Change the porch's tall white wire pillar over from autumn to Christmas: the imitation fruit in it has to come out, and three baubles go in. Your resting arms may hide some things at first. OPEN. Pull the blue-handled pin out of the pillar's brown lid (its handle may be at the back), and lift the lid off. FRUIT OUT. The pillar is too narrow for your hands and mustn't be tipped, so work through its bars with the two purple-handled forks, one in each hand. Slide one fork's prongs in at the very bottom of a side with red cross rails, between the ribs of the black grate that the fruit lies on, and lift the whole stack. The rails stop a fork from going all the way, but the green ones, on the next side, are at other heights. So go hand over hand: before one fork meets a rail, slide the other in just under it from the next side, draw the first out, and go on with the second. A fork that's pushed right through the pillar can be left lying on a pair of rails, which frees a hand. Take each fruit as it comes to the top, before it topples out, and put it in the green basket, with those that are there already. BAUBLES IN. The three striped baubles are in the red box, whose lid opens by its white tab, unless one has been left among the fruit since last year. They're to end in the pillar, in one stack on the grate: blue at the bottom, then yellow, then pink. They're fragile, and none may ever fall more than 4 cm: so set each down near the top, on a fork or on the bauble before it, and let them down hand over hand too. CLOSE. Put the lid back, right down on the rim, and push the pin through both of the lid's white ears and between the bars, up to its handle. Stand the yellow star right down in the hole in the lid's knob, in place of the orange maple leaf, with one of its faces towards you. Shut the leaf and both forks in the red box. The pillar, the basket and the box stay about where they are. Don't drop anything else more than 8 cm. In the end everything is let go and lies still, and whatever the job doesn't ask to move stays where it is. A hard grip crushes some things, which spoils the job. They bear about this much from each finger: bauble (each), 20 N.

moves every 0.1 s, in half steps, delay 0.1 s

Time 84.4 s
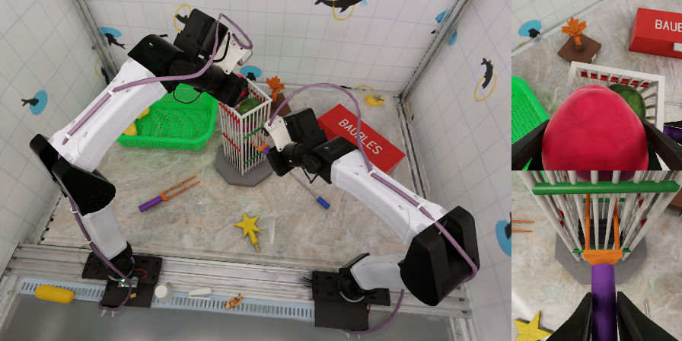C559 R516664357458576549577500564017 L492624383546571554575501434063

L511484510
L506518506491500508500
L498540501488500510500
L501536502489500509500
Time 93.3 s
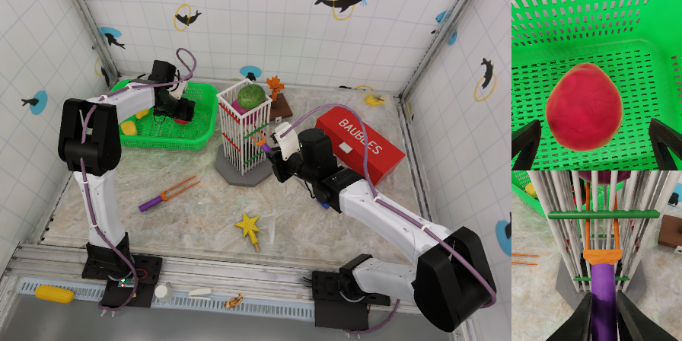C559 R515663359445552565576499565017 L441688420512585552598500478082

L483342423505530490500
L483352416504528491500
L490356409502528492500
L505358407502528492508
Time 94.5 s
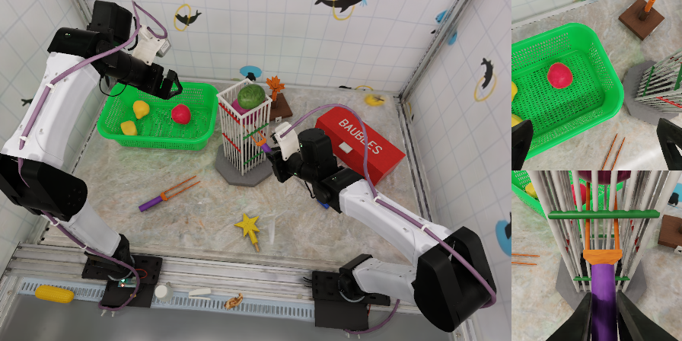C559 R515663359445552565576499565017 L448630391535577553587495450095

L574406404506516499500
L572426422506510499500
L564442441507506500500
L558462461506502501500
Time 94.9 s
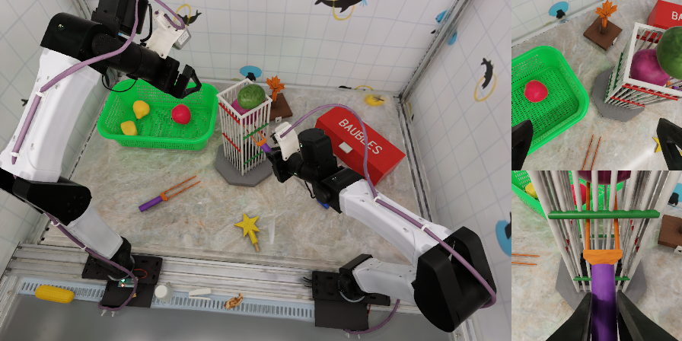C559 R515663359445552565576499565017 L464615379544573552579496439095

L534482479
L542494492502498503500
L547498496504498502500
L562494497507502503500
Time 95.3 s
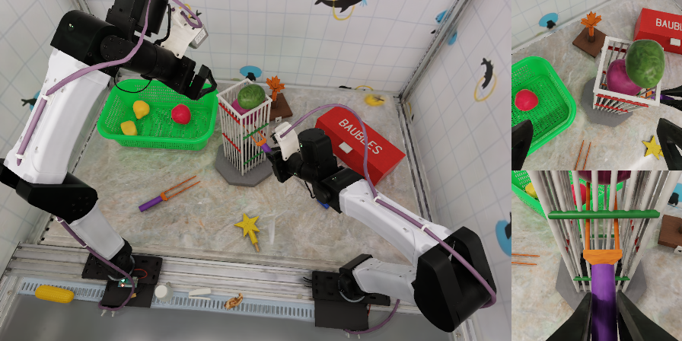C559 R515663359445552565576499565017 L473612375546572553577497437095

L549490500507502500500
L538490507509500499500
L528494506506500499500
L529492505508502497500
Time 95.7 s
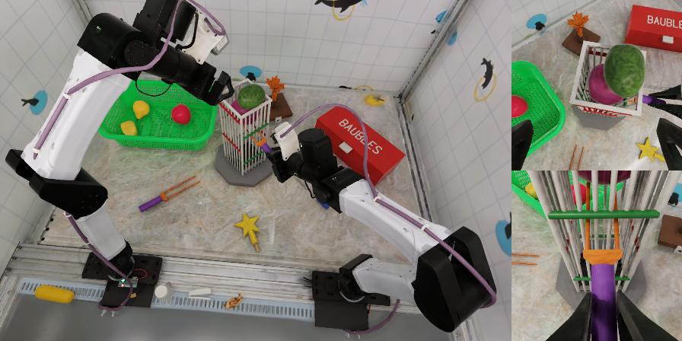C559 R515663359445552565576499565017 L481613373546573551575499434095

L529494508506502499500
L526492507508502497500
L522490509508502497500
L521488508508502497500
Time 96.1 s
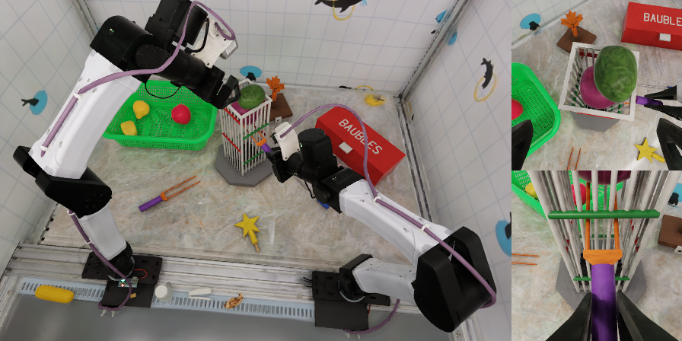C559 R515663359445552565576499565017 L485615373546573550574499433095

L521490508508502497500
L524492508508502497500
L517486508507500496500
L513484509507500496500
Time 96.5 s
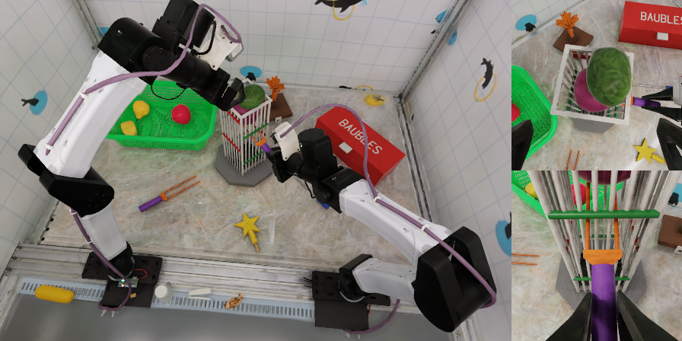C559 R515663359445552565576499565017 L488616373547574549573500431095

L506484510507498496500
L505482508507498496500
L505482508507498496500
L505480508507500496500
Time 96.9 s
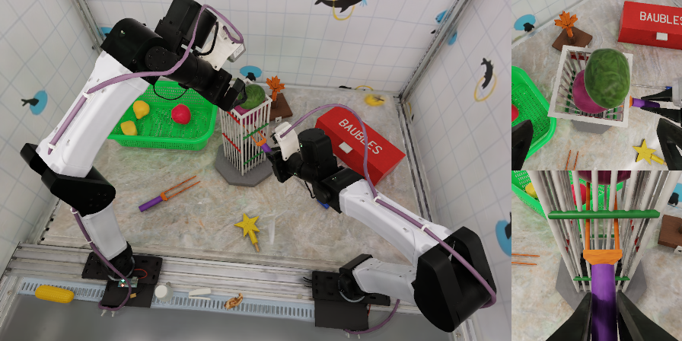C559 R515663359445552565576499565017 L488617373547574549573499431095

L504484507507500496500
L503490505
L501496502
hold
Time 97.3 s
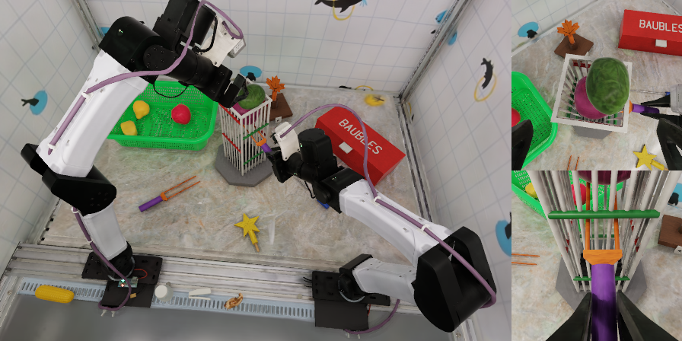C559 R515663359445552565576499565017 L489614374548571551573500432095

hold
hold
L498502497
L498502497
L498502497
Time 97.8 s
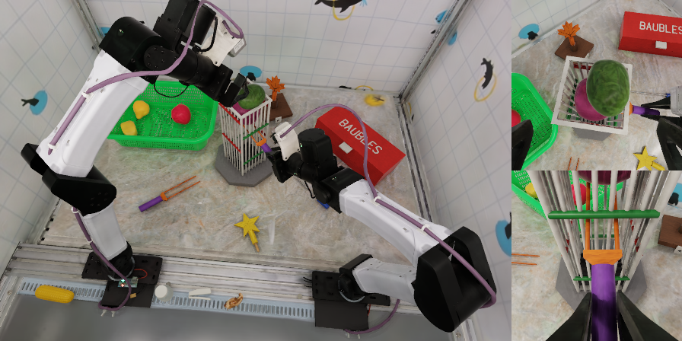C559 R515663359445552565576499565017 L489614374548571551573500432095

hold
hold
L498496497
L498494497
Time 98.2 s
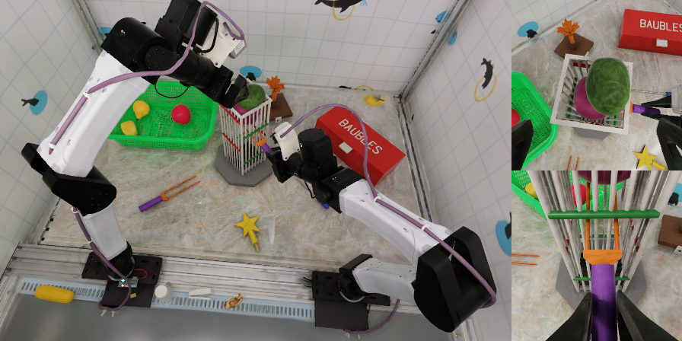C559 R515663359445552565576499565017 L489615374548572551573500432095

L498494497
L511504503511492491500
L523514507523486483500
L535516511532478473495
L546494528542472462495
L554472549548468453492
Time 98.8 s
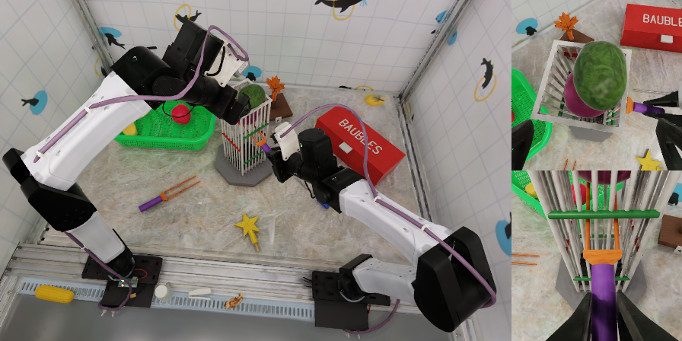C559 R515663359445552565576499565017 L492624371547568556575503434092

L557460561551468449495
L549474559535476462500
L538490549522486475500
L528498544511492484500
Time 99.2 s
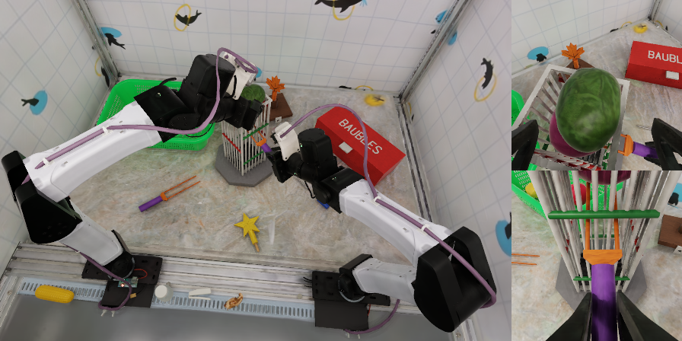C559 R515663359445552565576499565017 L499626375549550572582503442086

L527522542503494493500
L518532536
L511536529495494503500
L506526520497496502500
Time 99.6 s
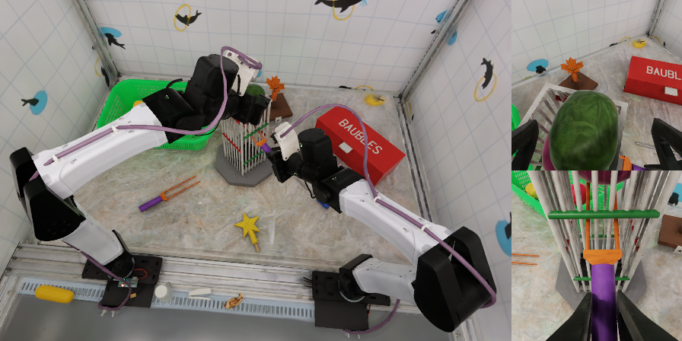C559 R515663359445552565576499565017 L502626378551545574582501443086

L504520518497496502500
L504520518497496502495
L504520518497496502495
L504520518497496502491
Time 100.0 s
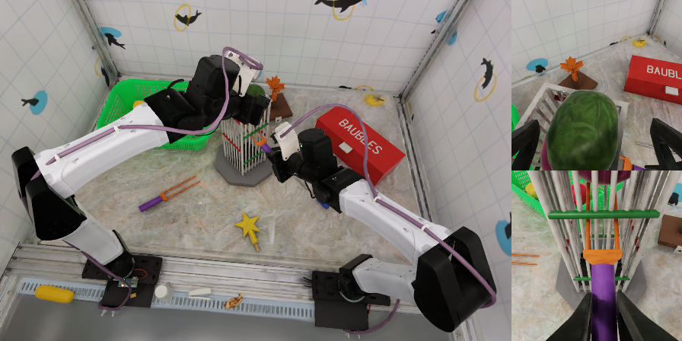C559 R515663359445552565576499565017 L502627379550545574582501443083

L503516517497496499491
L499504513499496498491
L499496506501498497491
L499494503501498497491
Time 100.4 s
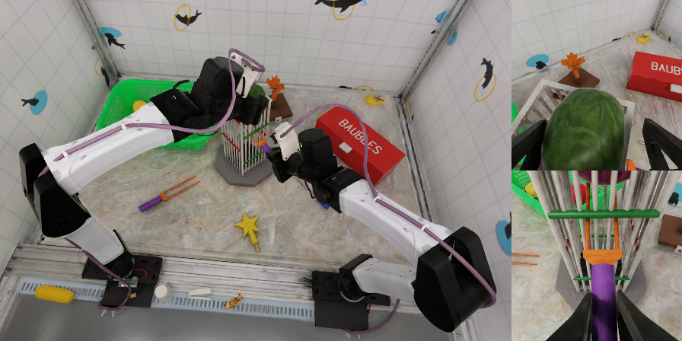C559 R515663359445552565576500565017 L502629380549547574583502444071

L501496502501500497491
L504496500499502498491
L505496497499502498491
L507496496499502498491
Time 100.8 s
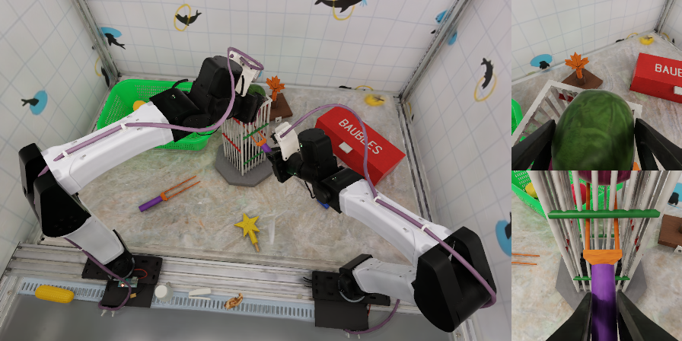C559 R515663359445552565576500565017 L501629381547546575584502446058

L507496496499502498491
L505496497499502498491
L503496498500502500491
L503496498500502500495
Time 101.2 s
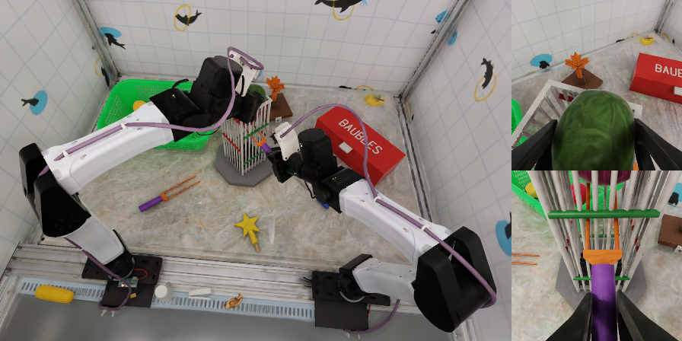C559 R515663359445552565576500565017 L502629381547546575584502446055

L503496498500502500495
L499488494498502504495
L493482493494502506506
L497458495497502502500
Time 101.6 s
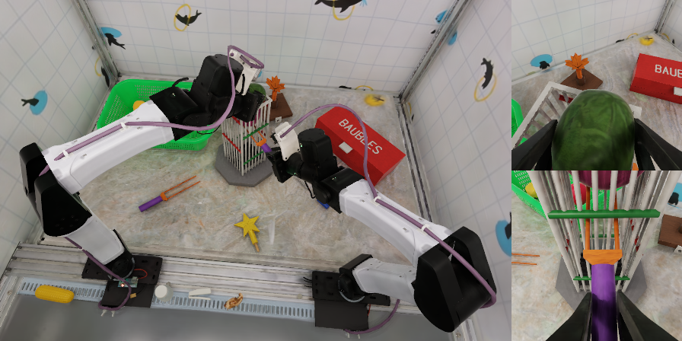C559 R515663359445552565576500565017 L502628382547546575584501446055

L499448498500502500500
L495474496
L491506494495500508500
L489530490491500513500
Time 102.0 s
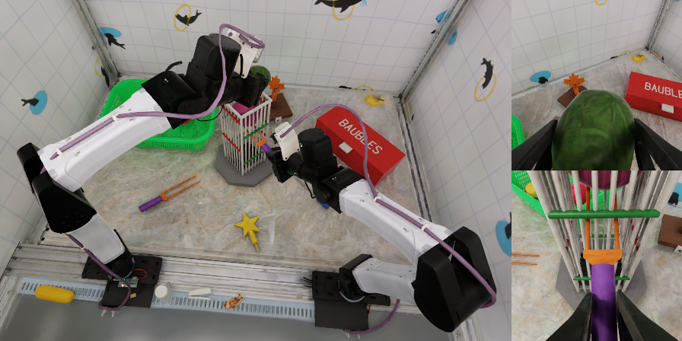C559 R515663359445552565576500565017 L504616382551541576583499445055

L490534492491500513500
L489530493493500511500
L490526495495498510500
L491522494495500508500
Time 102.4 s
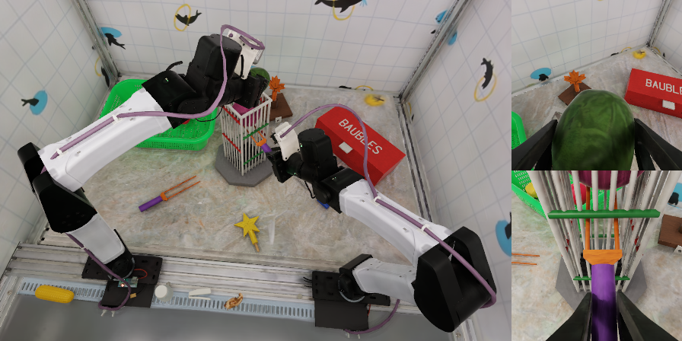C559 R515663359445552565576500565017 L503618382550543575583499445055

L492518495497500507500
L492514498497498507500
L496510498
L497508499
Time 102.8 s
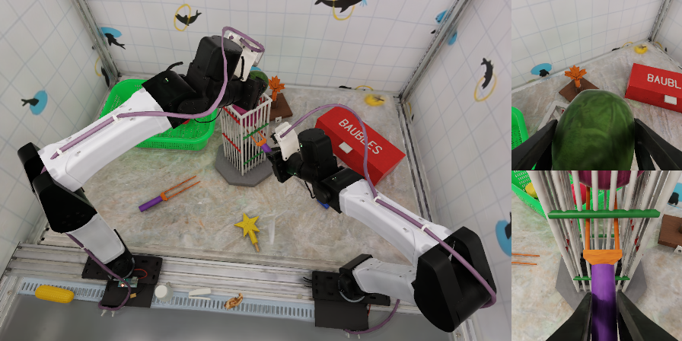C559 R515663359445552565576500565017 L503619381549545575583500445055

L498504501
hold
hold
L485500502495498503500
L473496503490496506500
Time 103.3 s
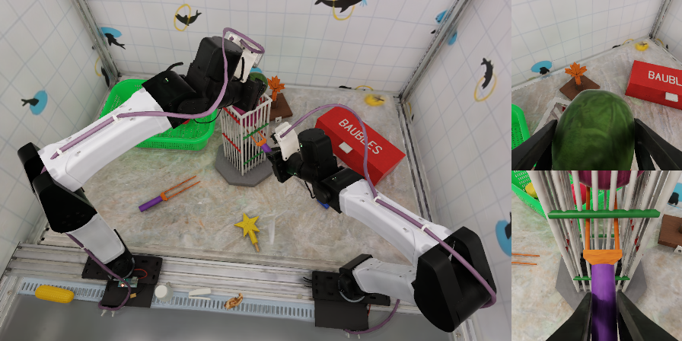C559 R515663359445552565576500565017 L502620381548547574583501445055

L464484506489496505500
L462464512491494501500
L456456516489494497500
L456458513487494499500
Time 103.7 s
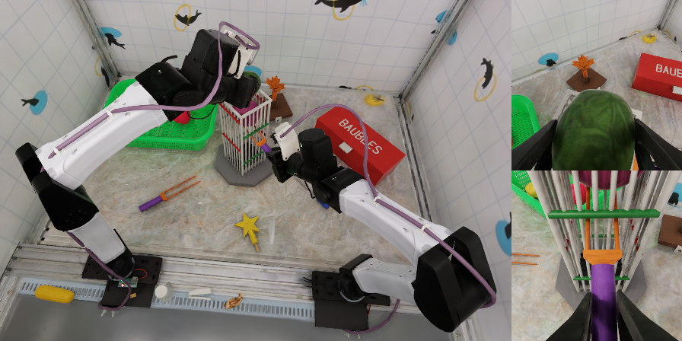C559 R515663359445552565576500565017 L497618382544552573585502447055

L450468517480494498500
L443476522478492499500
L433490533476492499500
L428500536476492499500
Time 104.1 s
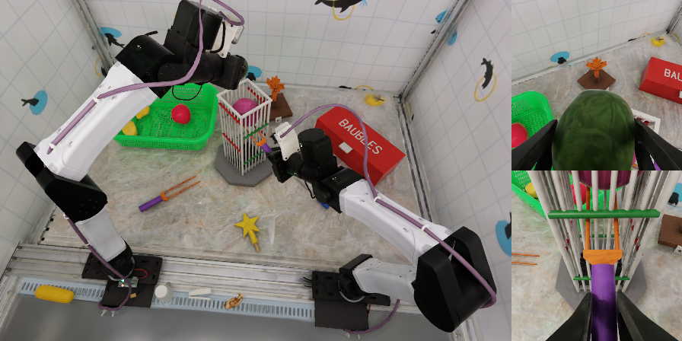C559 R515663359445552565576500565017 L489612387540555573588499452055

L439506531477494498500
L446516531479494497500
L449522535482496497500
L446526541483494496500
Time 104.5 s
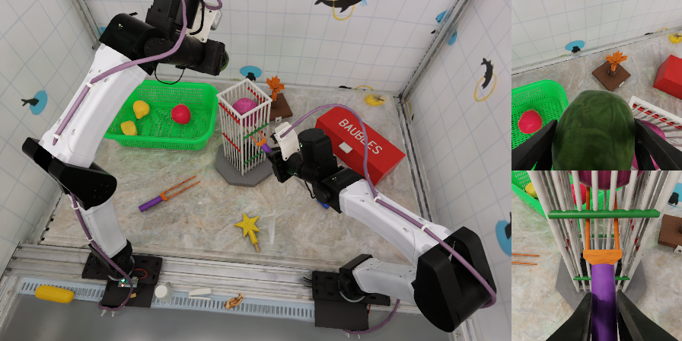C559 R515663359445552565576500565017 L478613395535563570591495459055

L444530547486494497500
L448534545489494497500
L449536544489496497500
L469528529492500498500
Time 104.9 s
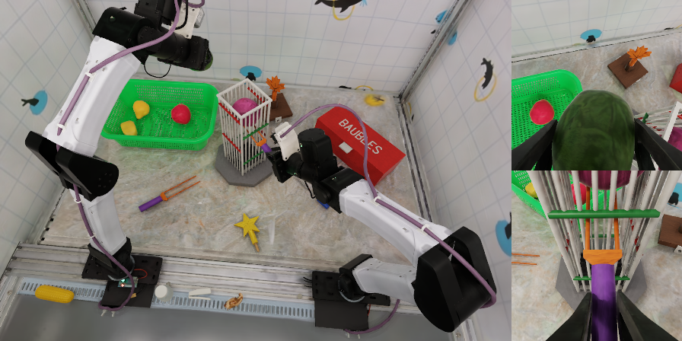C559 R515663359445552565576500565017 L467619403529568568594492467055

L471542530488500500500
L470554531488500503500
L459566535485498502500
L465554531489500502500
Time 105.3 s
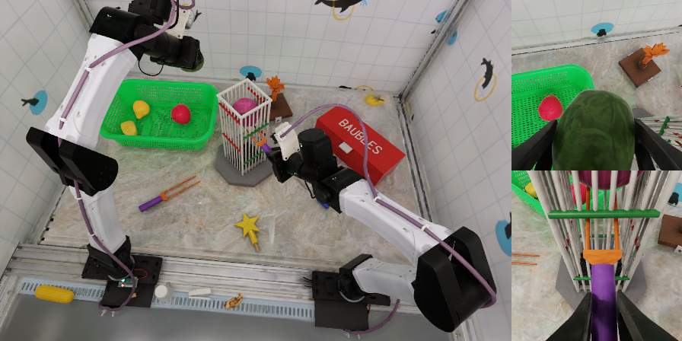C559 R515663359445552565576500565017 L461625407526572565595492471055

L468552532491500501500
L468550532493500500500
L462558538491498501500
L470546535494498499500
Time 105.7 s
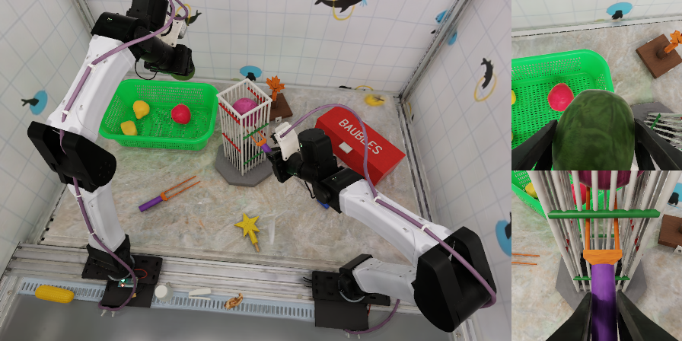C559 R515663359445552565576500565017 L453634410521578559597493476055

L472550534493498500500
L470554531493500500500
L461564532491498501500
L468554527493498500500
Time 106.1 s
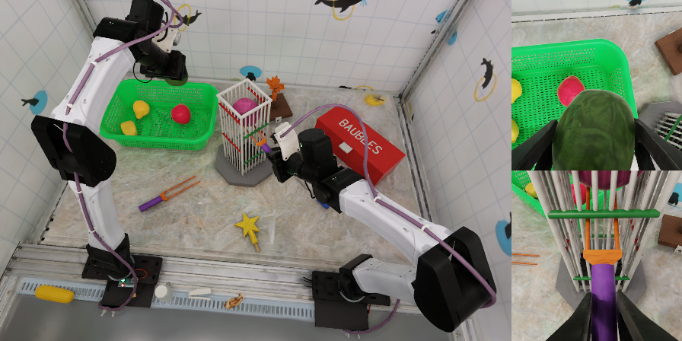C559 R515663359445552565576500565017 L447643413516582555598494480055

L467556526493498500500
L467556526494498501500
L457568525492496503500
L465556524494498501500
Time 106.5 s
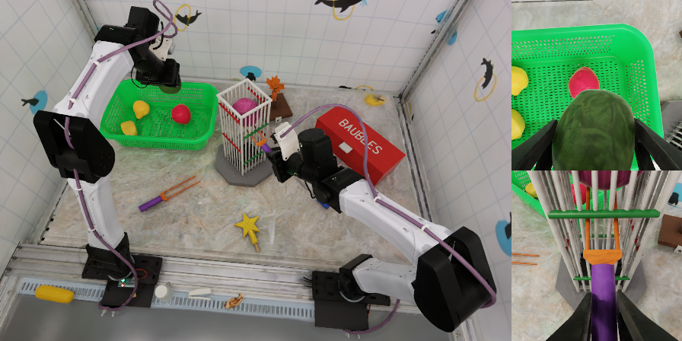C559 R515663359445552565576500565017 L440652415512586550599495484055

L462560519492498503500
L458560517490496504500
L450570515489494505500
L459558514490496504500
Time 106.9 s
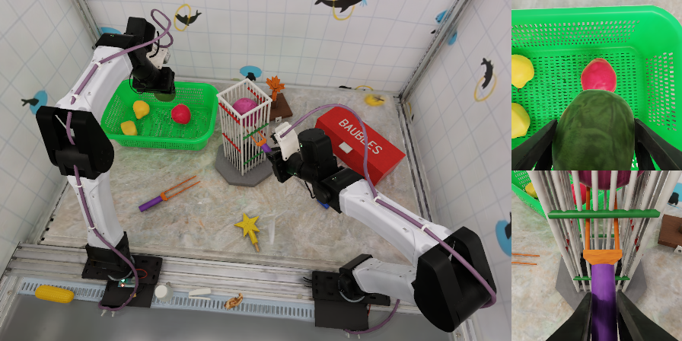C559 R515663359445552565576500565017 L434661416509589544599496488055

L457562506490496504500
L453562501490496506500
L444572497488494507500
L452554502492494505500
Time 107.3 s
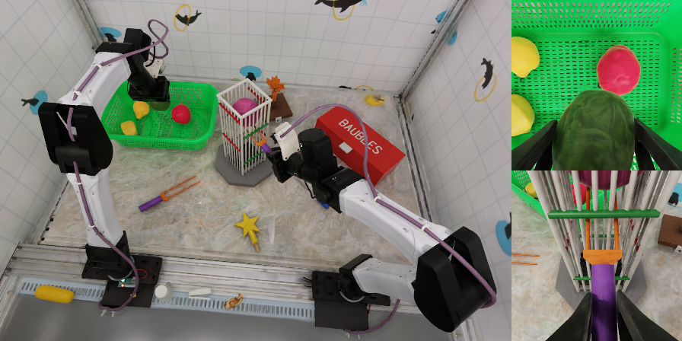C559 R515663359445552565576500565017 L428671415506592538600497492055

L451558500493494507500
L451562498493494507500
L451566493493494507500
L461566498494494506500
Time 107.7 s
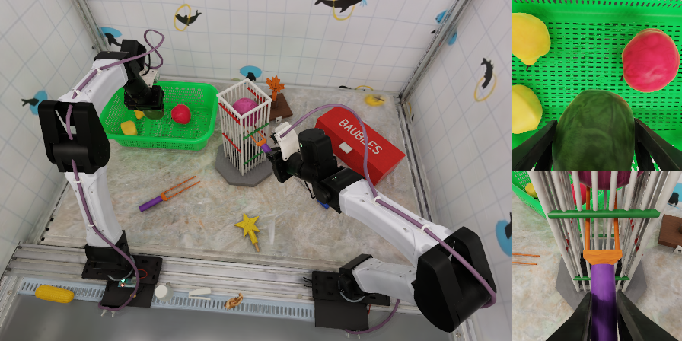C559 R515663359445552565576500565017 L421680413503595532600499496055

L473560505
L483554511
L488544510
L488536507501500502500
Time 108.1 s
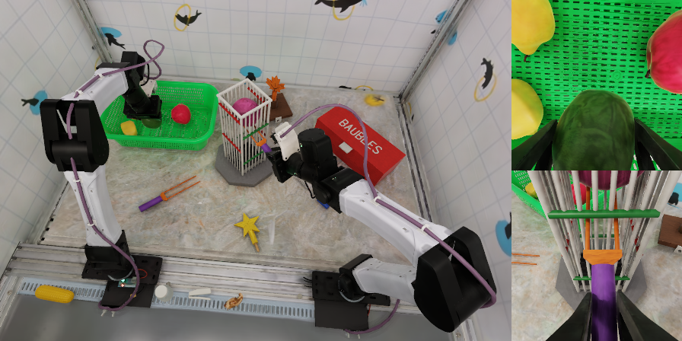C559 R515663359445552565576500565017 L418688412501596530600500498055

L488530503
L488530500498500501500
L488530496496500500500
L488526496
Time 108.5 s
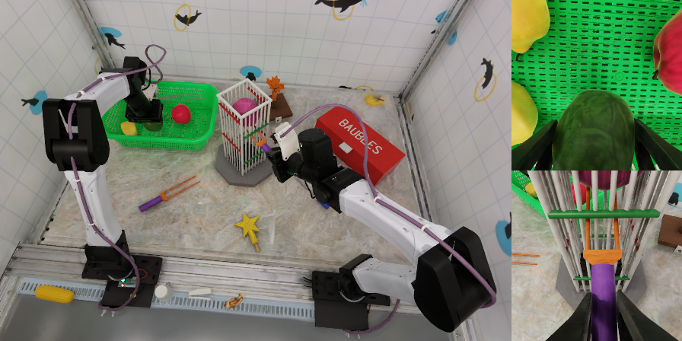C559 R515663359445552565576500565017 L418691412501596530600500498055

L490528495494500501500
L491528494
L491522496
L491518496
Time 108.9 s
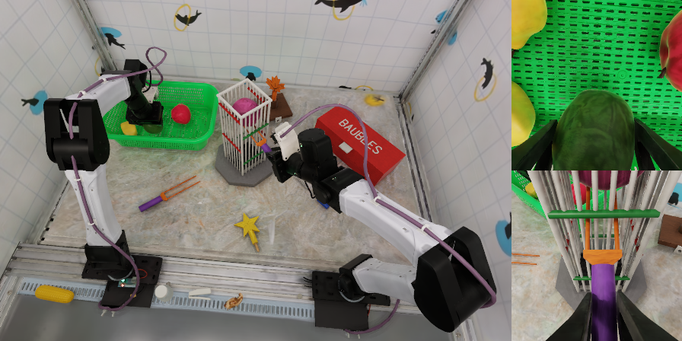C559 R515663359445552565576500565017 L418694411500596528600500498055

L492514498
L490514499
L490514499
L490514499
L492512498
L494510499
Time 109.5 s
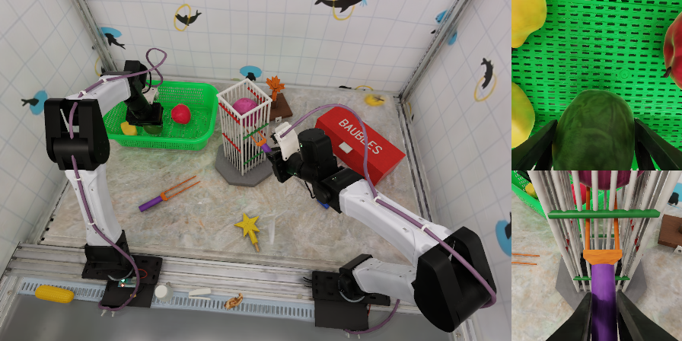C559 R515663359445552565576500565017 L417695411500596527600500498055

L497504499
hold
hold
hold
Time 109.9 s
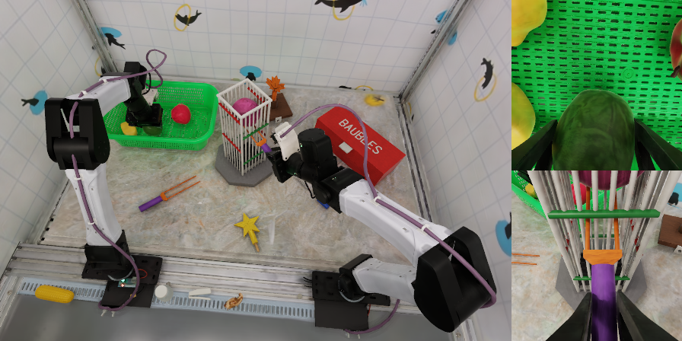C559 R515663359445552565576500565017 L417696411500596527600500498055

L500500500500500500520
L500500500500500500520
L500500500500500500512
hold
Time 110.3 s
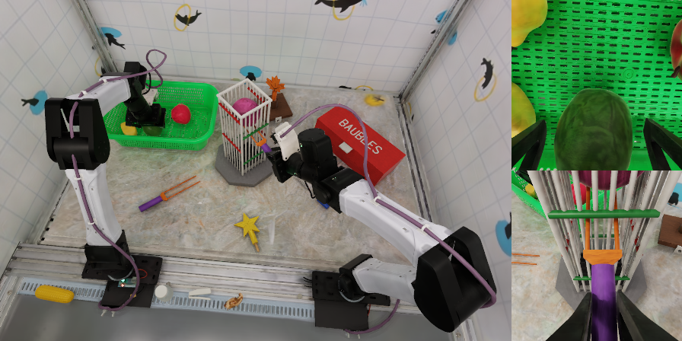C559 R515663359445552565576500565017 L417696411500596527600501498074

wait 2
L500478486494500499500
L499458472490500499500
L502436473493502500500
L502414480499506498500
L504400483506510499500
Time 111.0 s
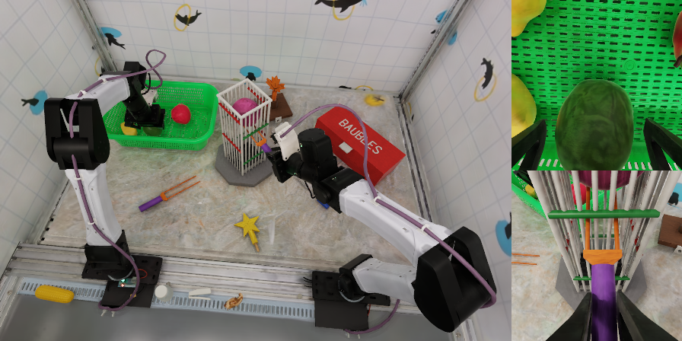C559 R515663359445552565576500565017 L417695409500597523600501497074

L505394482511514498500
L507392474514516496500
L508396471516518495500
L509404461514522496500
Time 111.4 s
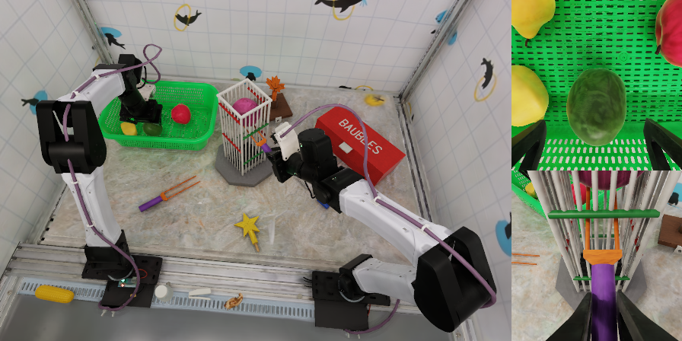C559 R515663359445552565576500565017 L416688408500597525600502493074

L513416449510524494500
L517424437509530492495
L521424432511534488495
L522426418513538487491
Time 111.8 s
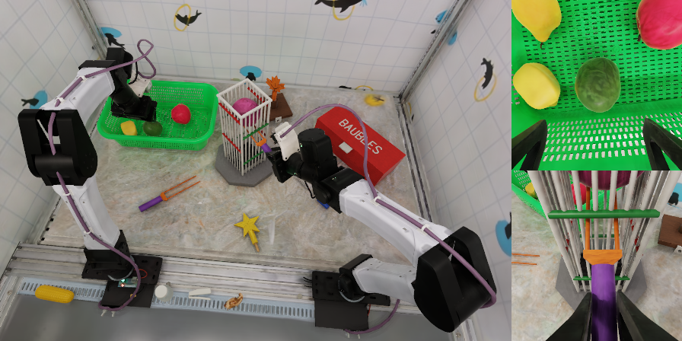C559 R515663359445552565576500565017 L416677403503595532598504482071

L521428409515538486491
L521442428513532487491
L524456426513534487491
L526470417514538484491
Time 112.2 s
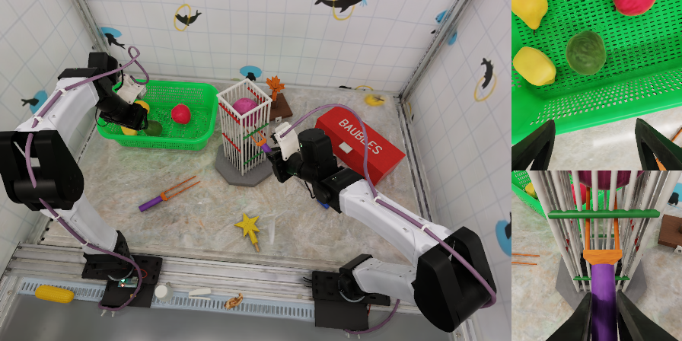C559 R515663359445552565576500565017 L416670391510593536595502468058

L527478415514538484491
L524476421518534484491
L523480427521532484491
L522492422518530484494
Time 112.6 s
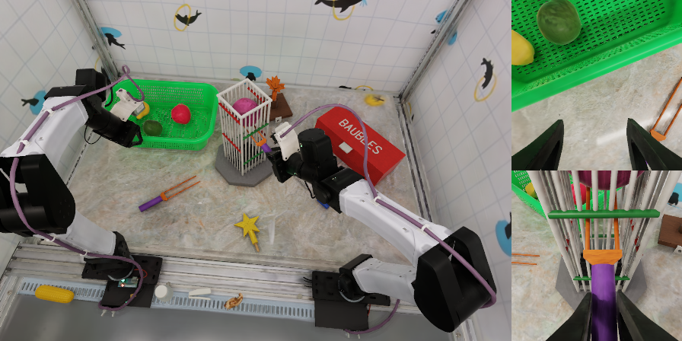C559 R515663359445552565576500565017 L416672377518592534589499455045

L521488447518524487500
L526492451519526486500
L528502447521530484500
L528514433522534482500
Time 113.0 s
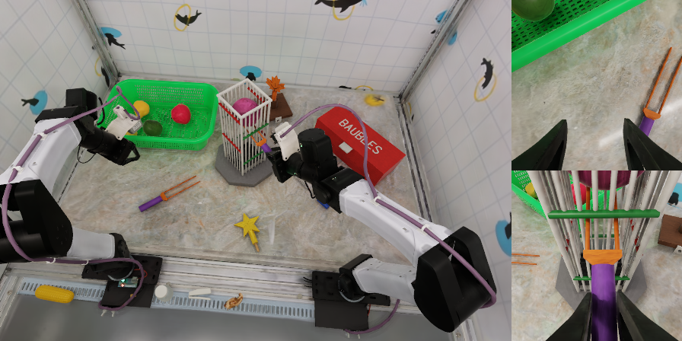C559 R515663359445552565576499565017 L416675366525590535584497446041

L527500452521530484500
L532500456524532485500
L535506454524536485500
L536514444523538483500
